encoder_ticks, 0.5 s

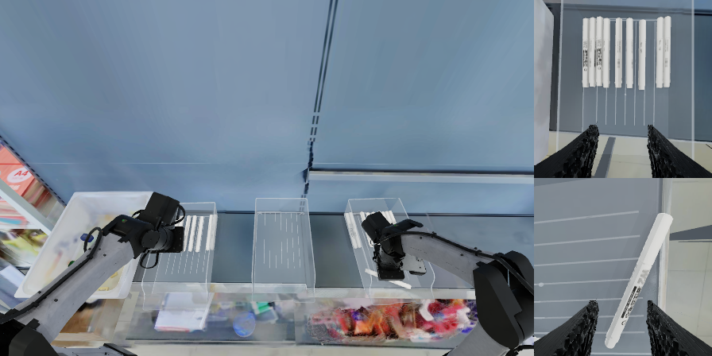R joints 23 101 62 -54 13 116, 278 -322 41, 4 -22 -97, -100 5 -5, 43. L joints -20 81 66 -52 -10 -21, 313 319 159, 41 3 -91, 5 -100 -1, 44. Camera -67 38 890, 65 1 -76, 1 -100 -1
2312,3201,2756,1437,2192,3366,43,1825,2965,2794,1454,1938,1809,44

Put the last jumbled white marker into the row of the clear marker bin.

2314,3244,2755,1444,2193,3364,44,1825,2965,2794,1454,1938,1809,45
